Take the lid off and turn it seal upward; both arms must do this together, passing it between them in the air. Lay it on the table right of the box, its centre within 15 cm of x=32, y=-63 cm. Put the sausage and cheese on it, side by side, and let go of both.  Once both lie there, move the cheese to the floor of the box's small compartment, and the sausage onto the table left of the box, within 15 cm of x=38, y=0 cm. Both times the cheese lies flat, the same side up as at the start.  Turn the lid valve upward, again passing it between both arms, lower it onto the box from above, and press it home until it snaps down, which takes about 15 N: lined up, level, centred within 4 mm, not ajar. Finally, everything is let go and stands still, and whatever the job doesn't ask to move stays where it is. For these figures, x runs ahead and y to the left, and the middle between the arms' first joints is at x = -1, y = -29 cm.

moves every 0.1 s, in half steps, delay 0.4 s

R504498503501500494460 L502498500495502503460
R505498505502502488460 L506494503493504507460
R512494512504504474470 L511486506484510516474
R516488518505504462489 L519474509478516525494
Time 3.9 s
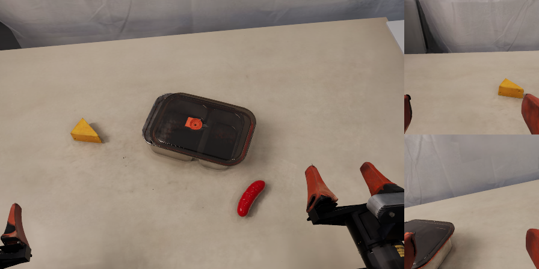C560 R555628311480514597596522517100 L411630292482516597598505518099

R519484523509504451500 L525466511474522531500
R519478525511504447500 L526466514473524535500
R517474527512502445500 L528466518473526535500
R513472526510500445500 L528468518475528535500
R508472527510498443500 L531468521475530533500
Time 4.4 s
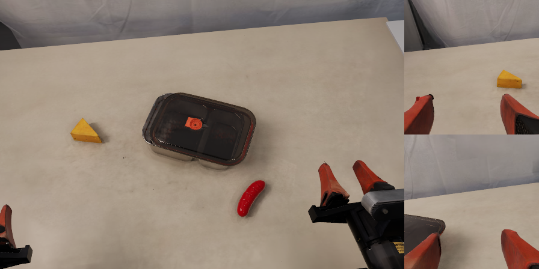C560 R557628313484516597598509515056 L413629293486524596598514511060

R506474527510496443500 L531470521477532533500
R502476529510494445500 L533470523478534531500
R500478528508492445500 L533470525480536530500
R496480530507490447500 L537470525482540528500
R494482529507488447500 L541470526485542524500
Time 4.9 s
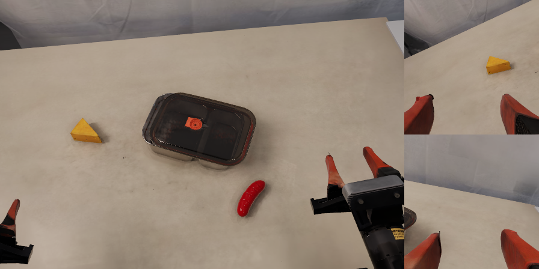C560 R560626317491517598595473514056 L418624296497540592592537487060

R492486529505486446500 L547468527487546522500
R490488531505484446500 L548468529487546522500
R486490530505482446500 L548470529489544523500
R484494530505480448500 L547472529491544521500
R480496530505478450500 L545476524494540517500
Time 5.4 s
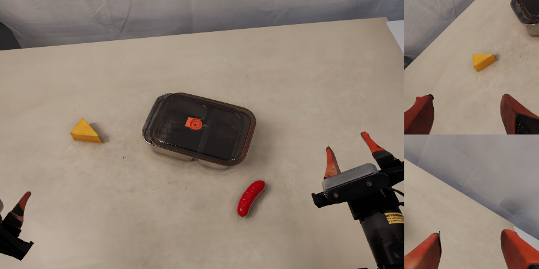C560 R560625322492518598581443517056 L424620300507552585578551463060

R478500529505476450500 L541478522494538513500
R476504529505474452500 L540480520494534511500
R474508529505474452500 L538482519496532512500
R472512526504472454500 L538482517497532510500
R470514526504470456500 L538482517497532510500
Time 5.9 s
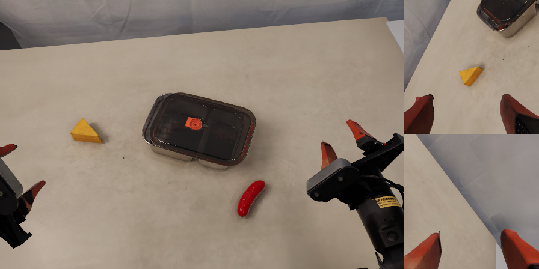C560 R557627327486521597549417525056 L433615306523562575551558437060

R468518524504466460500 L538482517497534508500
R467520522504464460500 L540484518499534508500
R464524515505460462500 L538484517499532506500
R462528513505460464500 L538484517499532506500
R460532509505458466500 L534486515499530506500
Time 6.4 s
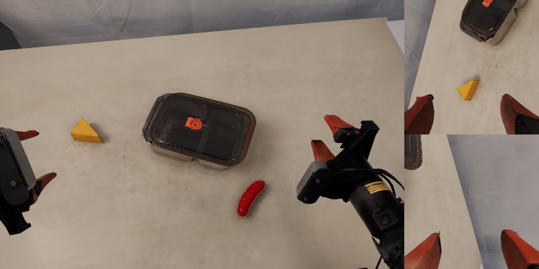C560 R552630331477526594519407531056 L438613309532566568533560427060

R461534505504456468500 L535486513499528504500
R462534499506454475500 L531488510500524502500
R462532495505456478500 L525488508500518502500
R470522496506466487500 L520490505500514500500
R476518497505472491500 L518490504500510498500
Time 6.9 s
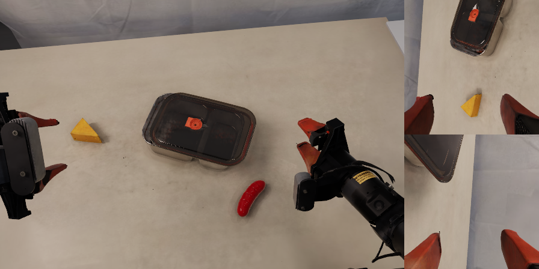C560 R544638333459535584483406531056 L445611313541569559510561421060

R480514497505476493500 L516492504500508498500
R482512498505478493500 L516490504500508498500
R486508498503482494500 L514490504498508498500
R488506498503484496500 L514492502498506498500
R490508499502484498500 L512492502498506498500
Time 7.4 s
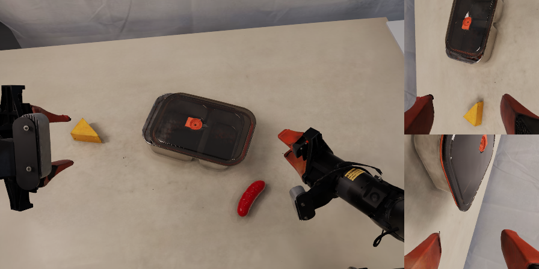C560 R539645332445541573466409525056 L447611314545571554501560420060

R488508496504484499500 L512492502500506498500
R492504499504488499500 L510492501
R494502499504490499500 L510492501
R496502501502492500500 L510492501
R496502501502494500500 L510492501
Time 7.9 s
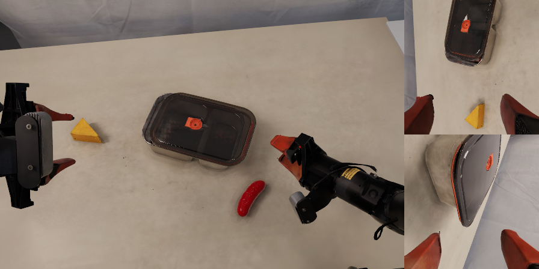C560 R535648330437542565459411519056 L448611315546572552498560420060

R497500504 L510492501
R499498504 L510492501
R499498506 L508494501
R499498506 L506496501
R499498504
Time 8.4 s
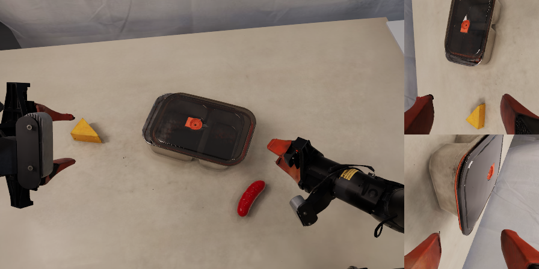C560 R534649329434542562458411515056 L448611315546572552497560420060

R499498504
R499498506
R499496506
R499498504
R499498504
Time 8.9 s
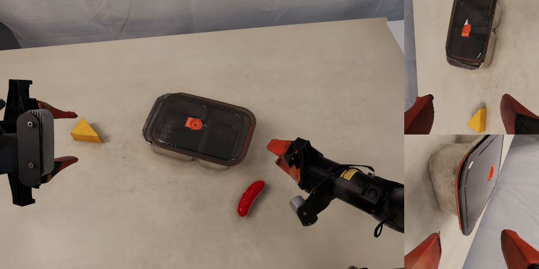C560 R534649329433542562457411515056 L450610315548571552497560420060

R499496504
R499498504
R488506514
R476516525
R460528539
R450536552
R455534550
R459528551504502503490
R459524549504502503490
R466518540502502502495
R474512531
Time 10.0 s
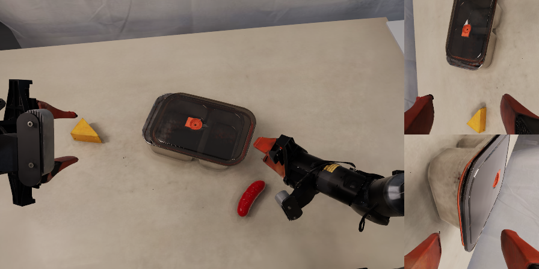C560 R528654332433543560457411515056 L450610315548571552497560420060

R485504520502500502460
R492500513502500500460
R495500507502500500469
R495498507502500500483
R497498508502500500483
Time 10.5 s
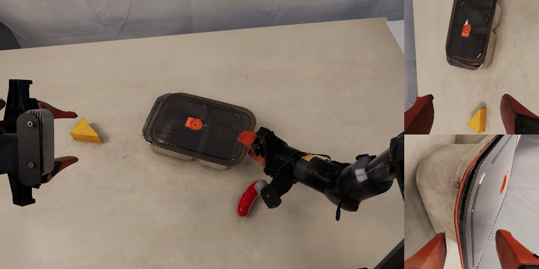C560 R521659340433543561457411516039 L450610315548571552497560420060

R497498508502500500483
R497482508503500506490
R497464508505500511490
R495428505507500519490
R497394506510500528490
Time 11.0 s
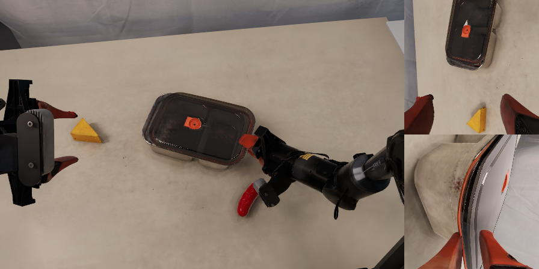C560 R520659341433543561457411515018 L450610315548571552497560420060

R489388505504498533490
R482396501495496536486
R470416500485494536486
R464434497477492535486
R456454494469490532490
R451466489464488529490
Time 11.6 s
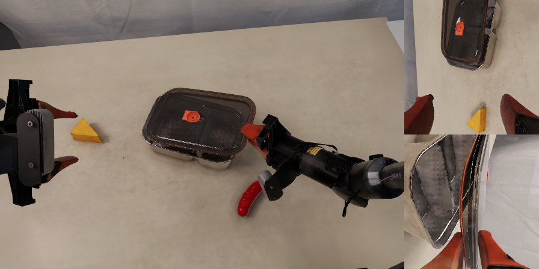C560 R519646340428532561469406513015 L450610315548571552497560420060

R447474487460488527490
R447476487458488525490
R448476485457488522490
R450478485455488520490
R452480483453490518490
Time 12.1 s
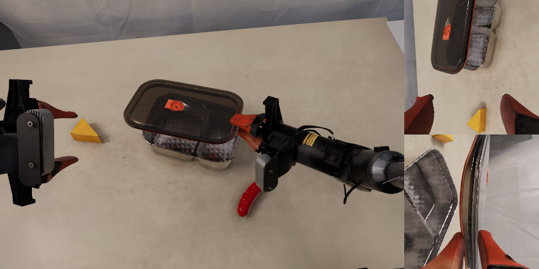C560 R513637339420527553487405529015 L450610315548571552497560420060

R458482484458492514490
R467486489466494509490
R473488492473496508490
R475488494477498507490
R476488497479498507490
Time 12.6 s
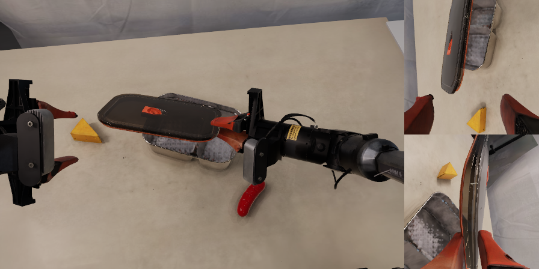C560 R503635335412531537496419558015 L450610315548571552497560420060

R480488499483498506490
R482488500483498504490
R482490498483498504490
R484492500485498504490
R486492500489498505490
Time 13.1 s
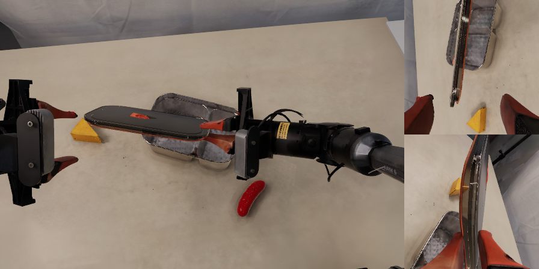C560 R498634332410533529497431572015 L450610315548571552497560420060

R488490502492500503490
R490490503495500503490
R491490505
R495490507
R495490507
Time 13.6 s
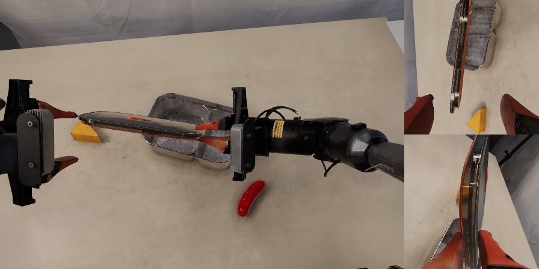C560 R496634331410535524497438579015 L450610315548571552497560420060

R495490507
R493490505
R493490505
R493490507
R495490507
R495490507
R495490507
R495490507
R493490505
R495492505
R495492503
R495492503
R495492503
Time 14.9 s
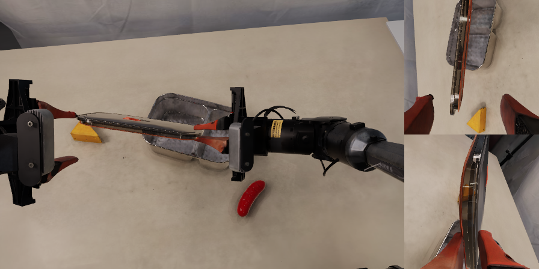C560 R495633331410535524497439580015 L450610315548571552497560420060

R495492505
R495492505
R497494504
R497496504
R497496504
R498496502
R498496502
R498496502
R498496502
R497496504
R498496502
R498496502
hold
R498496502 L507506511500504502490
R500496502 L513510520502506502490
R500498502 L525520542505512507494
L534528559509516509500
L525520550509512507500
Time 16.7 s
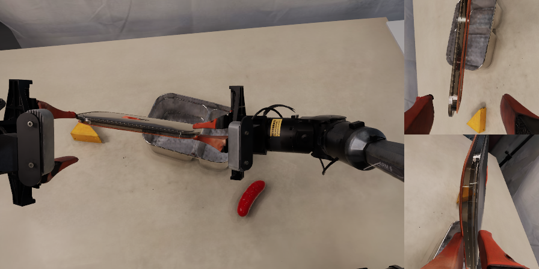C560 R495633331409535524497439579015 L450610315548571551497560420058

L524522544509508505500
L525526540508504503500
L527532540508502503500
L525534536
L518528527
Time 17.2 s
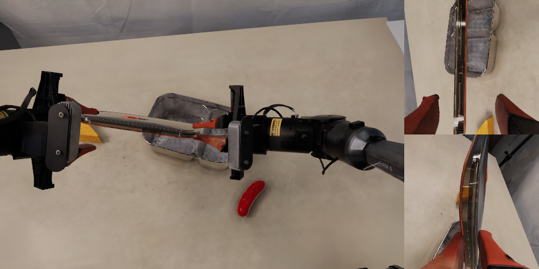C560 R495633331409535524498439580015 L455615322550573547488560421050

L512524518
L503514508502500500460
L499510504500500500460
L498506502500500500464
L498506502502498500483
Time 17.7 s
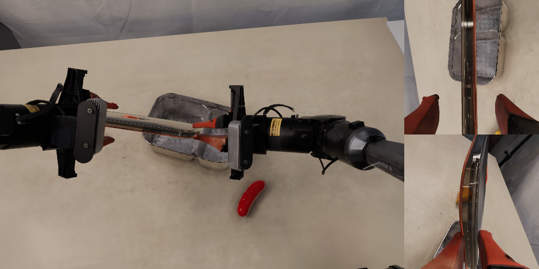C560 R495633331409535524498440580015 L460621329550572548485562423050

L498506502502498500486
L498506502502500500487
L496504501502500500487
R500498500500498500540 L498504502
R500498500500498500540 L498504502
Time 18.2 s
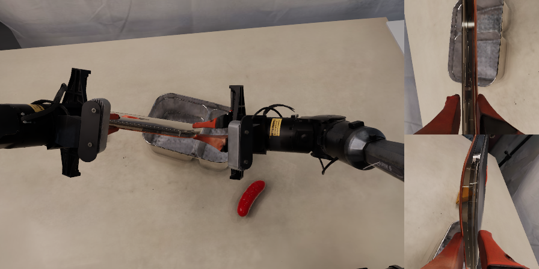C560 R495633331409535524498440580015 L461622329550572548485562423014

R500498500500500500533 L496504501
R502508500499502496513
R521508497
R539504493
R564500491
R583500483497502494500
R571506484497502494500 L498496502
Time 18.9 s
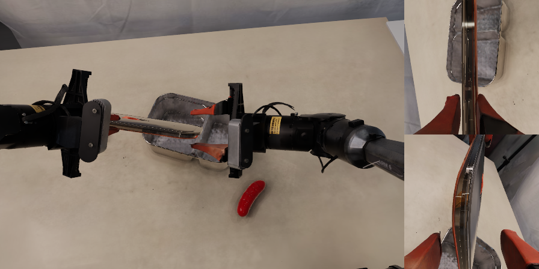C560 R494631331408532523498439579055 L461623329550572548485561422014

R563508497503506490500 L501496506501494496490
R559508512510512487500 L503496508499488494490
R549508537521518483500 L508496517494476485490
R535512553529524480500 L511496524491466479490
R529516571534528472500 L514498530489460474490
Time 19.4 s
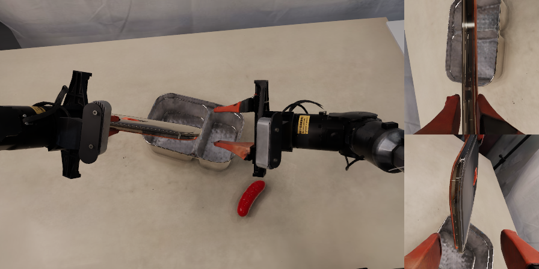C560 R504628331408532524499437578055 L461623329549573548485561422014

R527514580536534471500 L514500532488458470490
R529514581533534466500 L514500532488458470490
R533514579531534464500 L514500532488458468490
R538516576528534461500 L518496531489458466490
R541518570524536459500 L518494531491460466490
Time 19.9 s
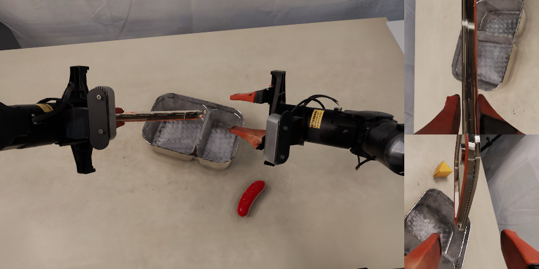C560 R512627339415534541501425566055 L463622333548569554507558419014

R546524561518534456500 L518494531491460464490
R549530553513534453500 L516492528491462464490
R551538539505532450500 L516492528491462462490
R552544529499530447500 L518490527491464462490
R553550513491526446500 L520488527493464461490
